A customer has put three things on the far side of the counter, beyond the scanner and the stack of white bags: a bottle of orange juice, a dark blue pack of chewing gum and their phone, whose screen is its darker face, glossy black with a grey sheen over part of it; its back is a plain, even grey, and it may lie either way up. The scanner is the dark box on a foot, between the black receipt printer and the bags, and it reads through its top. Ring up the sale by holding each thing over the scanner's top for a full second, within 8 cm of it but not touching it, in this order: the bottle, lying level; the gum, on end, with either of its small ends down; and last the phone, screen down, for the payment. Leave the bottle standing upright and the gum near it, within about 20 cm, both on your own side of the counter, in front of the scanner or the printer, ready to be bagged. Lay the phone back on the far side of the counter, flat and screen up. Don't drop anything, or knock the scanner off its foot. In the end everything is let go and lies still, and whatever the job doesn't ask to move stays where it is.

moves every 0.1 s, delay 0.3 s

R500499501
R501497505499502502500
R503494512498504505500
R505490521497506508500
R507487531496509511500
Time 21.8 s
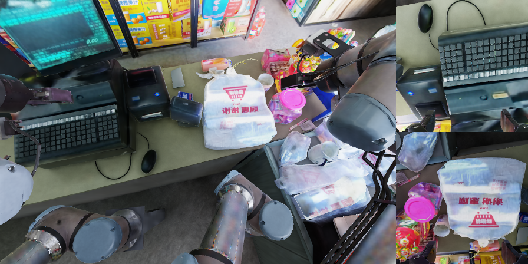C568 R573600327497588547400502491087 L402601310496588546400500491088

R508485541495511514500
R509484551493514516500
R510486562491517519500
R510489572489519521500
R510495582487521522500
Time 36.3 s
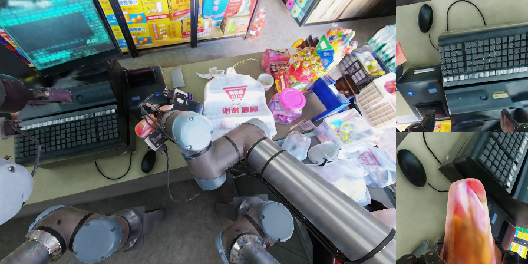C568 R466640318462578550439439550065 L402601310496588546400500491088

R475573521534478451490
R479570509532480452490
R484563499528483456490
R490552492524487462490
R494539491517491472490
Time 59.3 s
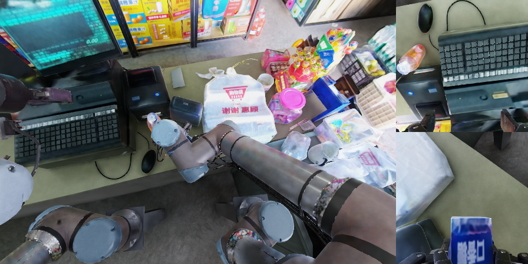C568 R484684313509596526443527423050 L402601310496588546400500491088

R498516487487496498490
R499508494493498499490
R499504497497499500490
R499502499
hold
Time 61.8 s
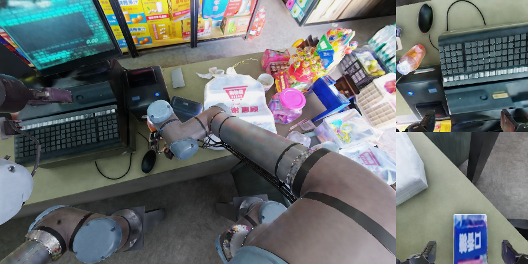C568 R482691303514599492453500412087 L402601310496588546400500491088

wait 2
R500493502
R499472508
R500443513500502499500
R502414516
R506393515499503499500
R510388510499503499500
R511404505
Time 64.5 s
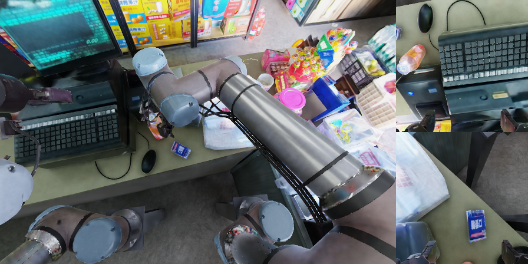C568 R482651314514599491446500416087 L402601310496588546400500491088

R486507603500522500500
R490514609500523500500
R495522614500525500500
R501531624500528500500
R503527599499522500500
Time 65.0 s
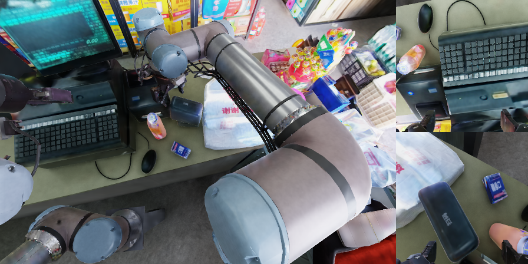C568 R476650344512599488429500430087 L402601310496588546400500491088

R508534600499523500500
R513539597499523500500
R518545598499524500500
R522549594499524500500
R523548583499522500500
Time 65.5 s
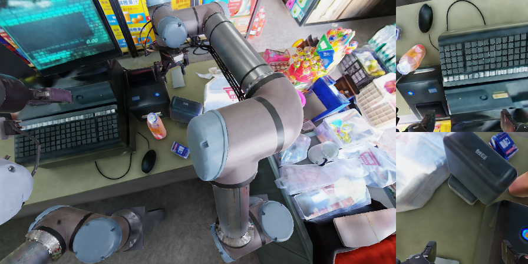C568 R476657379508599485413500451087 L402601310496588546400500491088

R522543568499518500500
R517533549499514500500
R511523531500509500500
R506514517500505500500
R503508508
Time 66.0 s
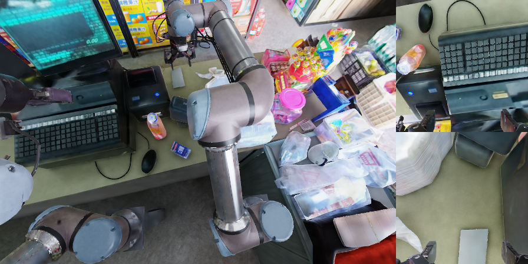C568 R481669404505598483404500471087 L402601310496588546400500491088

R501505503
R500503502
R500503501
R500502500
hold
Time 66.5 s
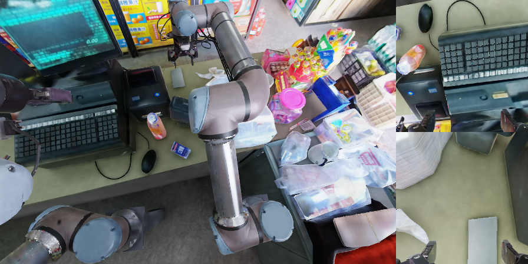C568 R484674412504598483403500478087 L402601310496588546400500491088

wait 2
R488519504
R465553512
R454571515
R457562513
R469545508
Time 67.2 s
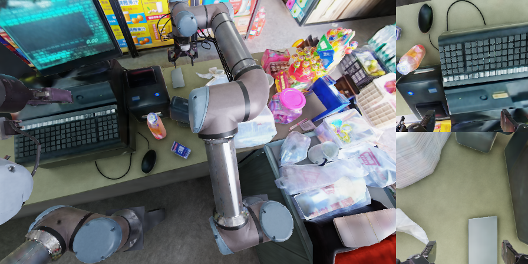C568 R483676412504598483402500478087 L402601310496588546400500491088

R482526504
R490512502
R495505501
R497502500
R498500500
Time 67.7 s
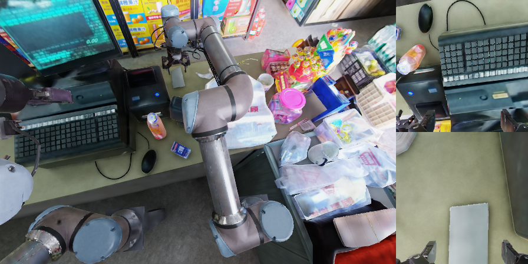C568 R473692416504598483402500478087 L402601310496588546400500491088

hold
hold
hold
hold
hold
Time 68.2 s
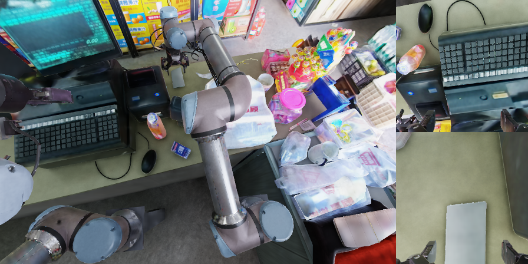C568 R472693416504598483402500478087 L402601310496588546400500491088

R501503502500501500500 L500500500502497496461
R501508504 L500500500504495491461
R501512506 L501500500507492487461
R501516507 L501500500508490484490
R501518505 L501500501509490483473
R502519503 L501499501509489482488
R502520501 L500499501509489482500
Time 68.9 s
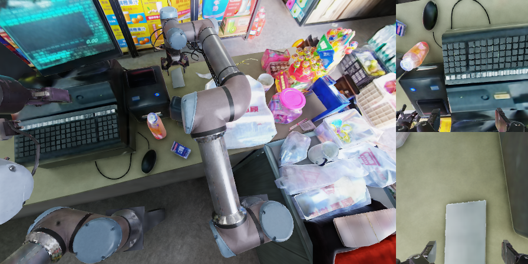C568 R472694416504598483402500478087 L402601310500587549401506488069

R502521499 L500499500509489482500
R502520498 L500499500509489482500
R502517498 L500499500509489482500
R502513498499501499460 L501499500509489482500
R502509499499501499460 L501500500509489482500
